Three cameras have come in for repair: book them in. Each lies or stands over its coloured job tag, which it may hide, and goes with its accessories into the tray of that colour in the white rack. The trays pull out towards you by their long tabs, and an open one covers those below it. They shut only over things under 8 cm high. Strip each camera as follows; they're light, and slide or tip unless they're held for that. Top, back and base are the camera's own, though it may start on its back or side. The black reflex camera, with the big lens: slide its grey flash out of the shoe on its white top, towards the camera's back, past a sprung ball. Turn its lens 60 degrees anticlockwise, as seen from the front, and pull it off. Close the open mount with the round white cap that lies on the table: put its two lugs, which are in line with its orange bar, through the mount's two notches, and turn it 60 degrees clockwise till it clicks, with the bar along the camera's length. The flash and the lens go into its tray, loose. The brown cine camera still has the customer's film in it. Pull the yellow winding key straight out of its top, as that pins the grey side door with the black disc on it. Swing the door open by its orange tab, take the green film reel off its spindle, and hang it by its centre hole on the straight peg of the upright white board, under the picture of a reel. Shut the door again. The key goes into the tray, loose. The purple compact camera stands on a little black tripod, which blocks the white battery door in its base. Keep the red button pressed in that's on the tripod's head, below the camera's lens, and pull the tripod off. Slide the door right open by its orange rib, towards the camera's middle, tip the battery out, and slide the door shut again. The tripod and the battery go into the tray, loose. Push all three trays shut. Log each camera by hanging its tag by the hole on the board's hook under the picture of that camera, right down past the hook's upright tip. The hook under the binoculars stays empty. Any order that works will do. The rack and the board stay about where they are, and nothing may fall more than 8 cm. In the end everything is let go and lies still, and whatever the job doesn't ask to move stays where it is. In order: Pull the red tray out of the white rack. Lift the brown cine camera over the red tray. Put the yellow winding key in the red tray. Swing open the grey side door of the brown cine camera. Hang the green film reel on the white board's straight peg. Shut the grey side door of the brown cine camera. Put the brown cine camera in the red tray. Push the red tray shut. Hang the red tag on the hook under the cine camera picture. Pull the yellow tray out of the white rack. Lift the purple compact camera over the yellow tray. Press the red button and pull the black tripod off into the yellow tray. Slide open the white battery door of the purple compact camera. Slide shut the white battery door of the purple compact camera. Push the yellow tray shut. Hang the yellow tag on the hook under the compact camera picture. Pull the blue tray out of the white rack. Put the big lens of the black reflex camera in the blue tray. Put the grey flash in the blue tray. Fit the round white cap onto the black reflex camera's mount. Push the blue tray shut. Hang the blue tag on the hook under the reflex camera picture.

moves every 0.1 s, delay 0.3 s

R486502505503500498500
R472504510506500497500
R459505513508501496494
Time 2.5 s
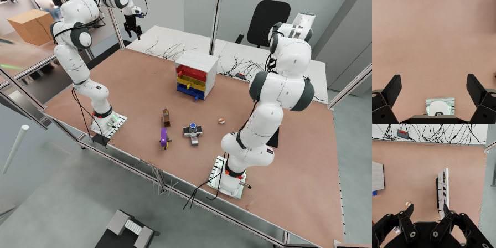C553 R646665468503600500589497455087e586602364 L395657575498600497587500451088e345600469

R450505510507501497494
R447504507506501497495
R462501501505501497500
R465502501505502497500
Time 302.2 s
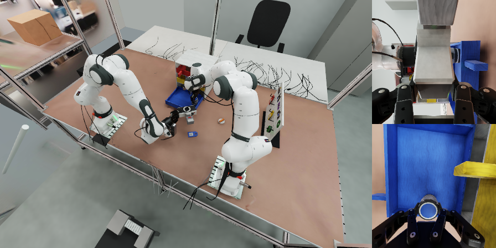C553 R517753499500600501542499591057e558628403 L488735451566503575497600499044e396627434

R500500499500500500514
hold
hold
hold
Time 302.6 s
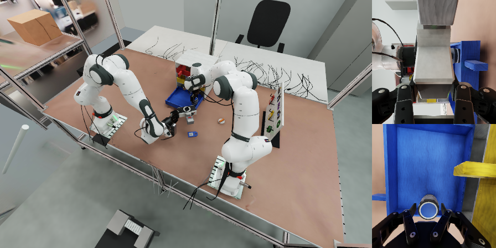C553 R517753499500600501543499590075e558628403 L488735451566503575497600499044e396627434

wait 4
R500490499
R500480499
R500470499
R500462498
R501457495
R502455494
R502455493
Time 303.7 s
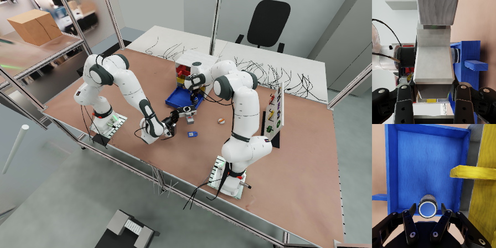C553 R517748500500600502543498590076e558626401 L488735451566503575497600499044e396627434

R501456493
R500459489499506501500
R499462484500511502500
R496466471500516503500
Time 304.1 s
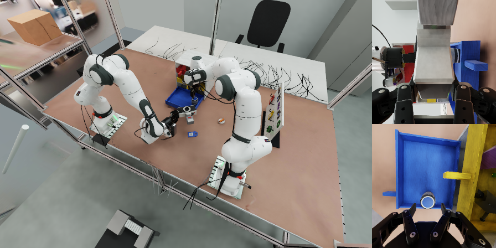C553 R517737501501600503542497591076e559622397 L488735451566503575497600499044e396627434

R495469458500518503500
R494472449499517503500
R493475442500516504500
R493478440501515504500
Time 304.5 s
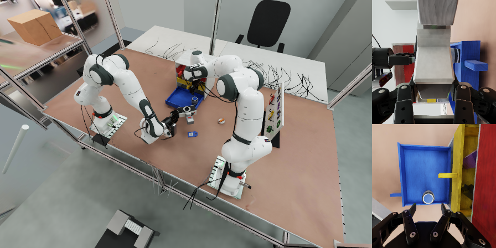C553 R516728500501600505552495585076e560618393 L488735451566503575497600499044e396627434

R494481438501515505500
R497486450500511504500
R497488450500511504500
R496490450501511504500
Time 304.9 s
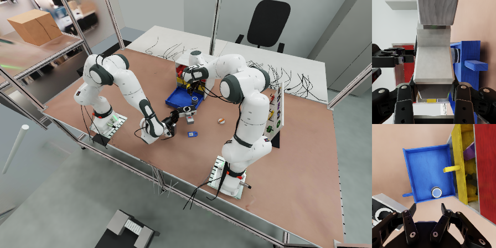C553 R513722488501600507565495576076e561611383 L488735451566503575497600499044e396627434

R494490445501513505500
R495492454501510504500
R495491452501510504500
R495491450501511505500
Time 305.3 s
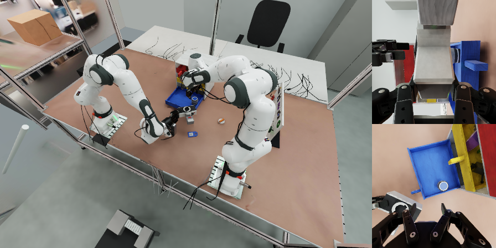C553 R512719476500600508573494568076e563605373 L488735451566503575497600499044e396627434

R494492445501513505500
R496493455500510505500
R497495453501511505500
R496497452501512505500
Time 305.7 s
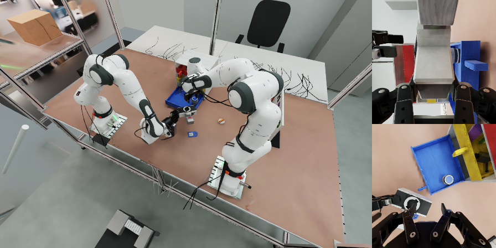C553 R509718463499600510580495559076e565602362 L488735451566503575497600499044e396627434

R495499447501514505500
R496498456501511504500
R497500459501512505500
R498502464502512505500
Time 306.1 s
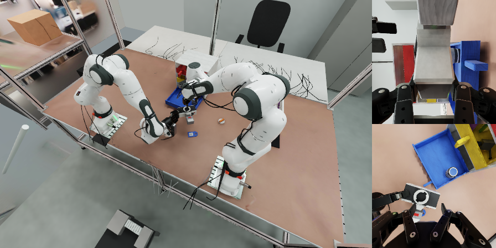C553 R507718451498599511587496550076e566600354 L488735451566503575497600499044e396627434

R498504467501513505500
R498504469501511505500
R499502472501510505500
R500499479501507504500
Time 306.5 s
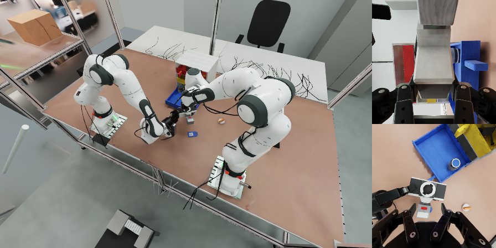C553 R505720443498599513591497541076e568599348 L488735451566503575497600499044e396627434

R501499484501507504500
R501501487501507504500
R500503489500508504500
R500504489500508504500
